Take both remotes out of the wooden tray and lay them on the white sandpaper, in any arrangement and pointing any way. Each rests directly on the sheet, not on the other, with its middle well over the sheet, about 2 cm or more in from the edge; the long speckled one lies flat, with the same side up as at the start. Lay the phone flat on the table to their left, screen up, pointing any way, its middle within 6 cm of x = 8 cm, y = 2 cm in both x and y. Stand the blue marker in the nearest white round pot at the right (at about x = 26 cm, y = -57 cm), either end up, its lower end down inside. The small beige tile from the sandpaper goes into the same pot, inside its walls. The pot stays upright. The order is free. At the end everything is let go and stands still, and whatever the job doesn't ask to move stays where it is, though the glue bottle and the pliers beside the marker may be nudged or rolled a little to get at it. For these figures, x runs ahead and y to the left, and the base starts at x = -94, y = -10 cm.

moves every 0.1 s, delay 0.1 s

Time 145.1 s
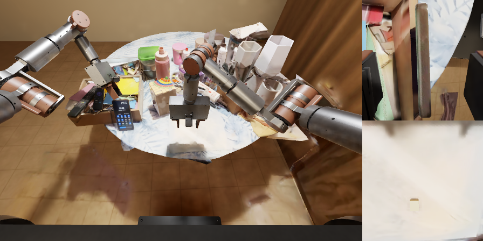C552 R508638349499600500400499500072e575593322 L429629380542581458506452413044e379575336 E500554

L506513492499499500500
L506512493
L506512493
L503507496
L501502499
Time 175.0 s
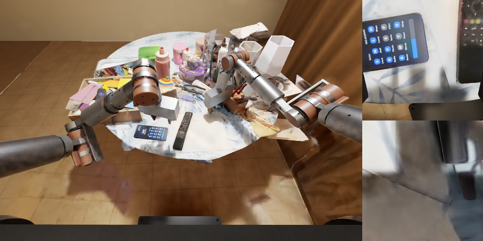C552 R548662393503600506585494552072e593593327 L482629350506597522596501471060e418606321 E500554

R498500499500500501492
R497501498499500502492
R495501497499500503484
R494500496499499503484
R494500495499499502484
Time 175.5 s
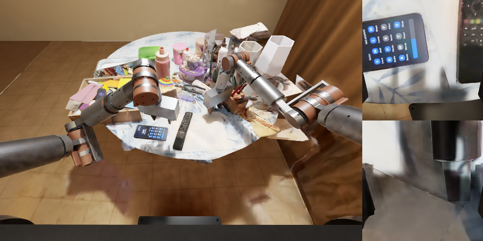C552 R546662392499600505585498553053e593594327 L482629350506597522596501471060e418606321 E500554

R495500495499500501486
R499499500500500501492
R504498505
R501498509502500502500
R496499512504500503500
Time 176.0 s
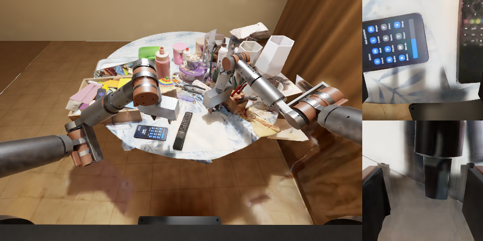C552 R545662393497600506585500553040e593595327 L482629350506597522596501471060e418606321 E500554

R495500511505500503500
R495501510505500503500
R497504506
R499506502
R499503501
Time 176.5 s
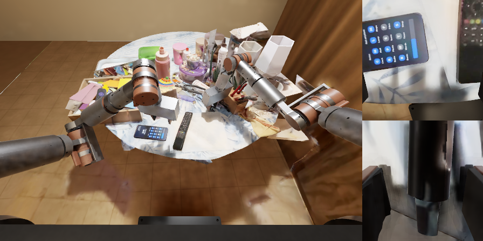C552 R544662398493599512585500553040e594596326 L482629350506597522596501471060e418606321 E500554

hold
hold
hold
hold
R500500500500500500492
R500500500500500500492
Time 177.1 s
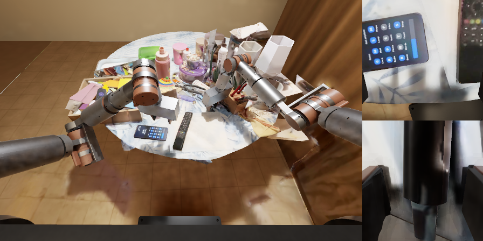C552 R544663397493599512585500553035e594596326 L482629350506597522596501471060e418606321 E500554

R500500500500500500484
R500500500500500500484
R500500500500500500485
R500500500500500500486
R500500500500500500492
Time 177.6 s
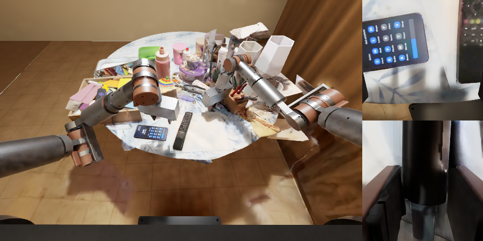C552 R544663397493599512585500553023e594596326 L482629350506597522596501471060e418606321 E500554

R500500500500500500492
R500500500500500500492
hold
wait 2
R504497494499500499490 L490495504499497500500
R507494488498501498490 L480490509497495500500
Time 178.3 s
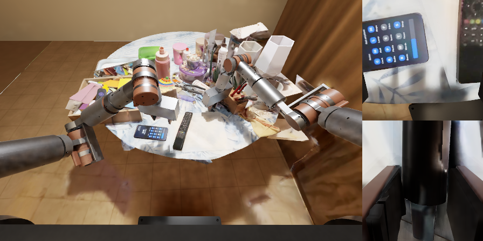C552 R543662396493599511584500554023e596597326 L481629351506597522596501472060e416604322 E500554

R511495482498501499490 L467484516496492501500
R516496477498501499490 L457479521496490501500e471480519
R519498475498502498490 L452478523496489500500e463478520
R517498475498502499490 L448479524497489501500
R515495474496504499490 L447484522499489500500
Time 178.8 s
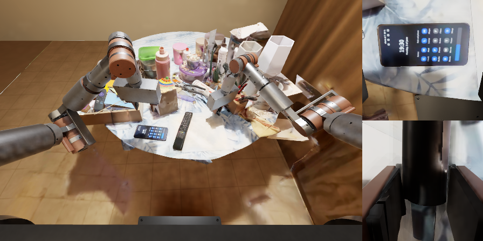C552 R550659385495600508586500551023e603602324 L458619361501599515599501490060e403598328 E500554

R514492473495507498490 L446488521500489500500
R508481471491514499490 L444493520502490501500e449490506
R502473469487520499490 L443497519505491501500e442490503
R499468469486524499490 L441499518506492501500
R497465467485526499490 L442502517506492501500
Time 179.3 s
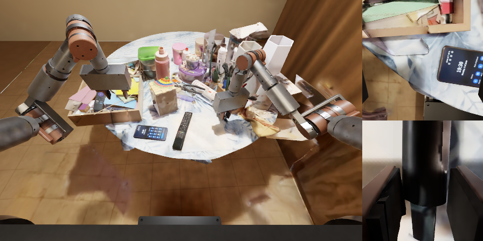C552 R555649368498599489598504522023e606604323 L429615371497598520600502507060e380594329 E500554

R499464468485526500490 L443502516506491501500
R500464469485526501490 L444502515506491501500e450496487
R504465474485527503490 L456502512505494500500e458494488
R507467478485527505490 L465501509503496501500
R514466485486527507490e518504499 L482501504501497501500
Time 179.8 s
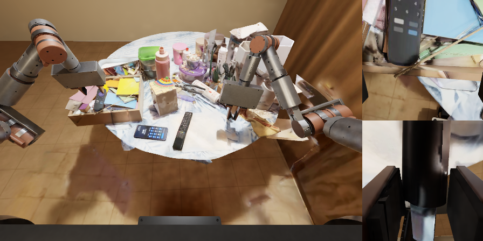C552 R556630353483592465595507470023e605604323 L404616379493595529598501520060e360594325 E500554

R519466491487528509490e530503499 L495501501
R528467499489529511490
R531468504490529513490
R534469509491530514490 Le493494500
R538470513492530515490 Le492493500
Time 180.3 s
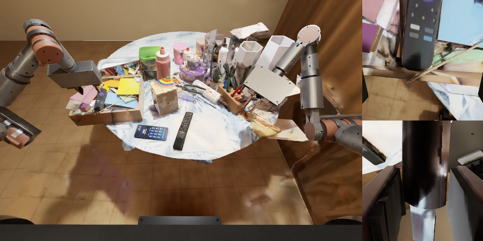C552 R569611352444576467562513423023e618608320 L403616379493595529598501521060e358593324 E500554

R539470514493529515490e537509487
R538470515493529515490e539508485
R540471514492529515490
R539471514492529515490
R537472518494530515490e525512481
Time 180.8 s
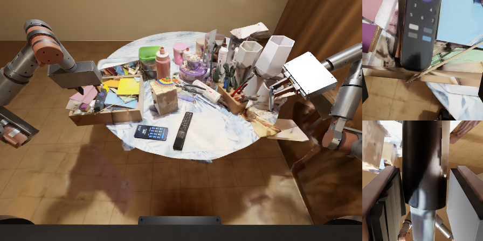C552 R589595360415552498509510401023e631613313 L403616379493595529598501521060e356592324 E500554

R536475522495530515490e526513478
R534483529497530513490
R530487537500531513490 Le495495500
R524493544503531512490 Le494495500
R521498550505532510490
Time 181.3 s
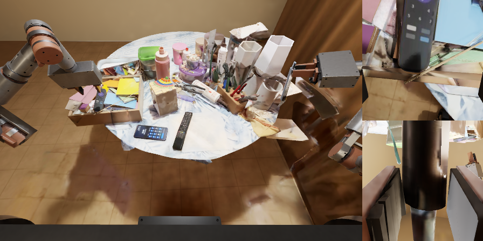C552 R606585379418529548450504413023e633621305 L403616379493595529598501521060e355591324 E500554

R517501549505529509490
R515502545505526509490
R510502534503519507490
R506502524502513504490e481508494
R503501512502507502490e493505495
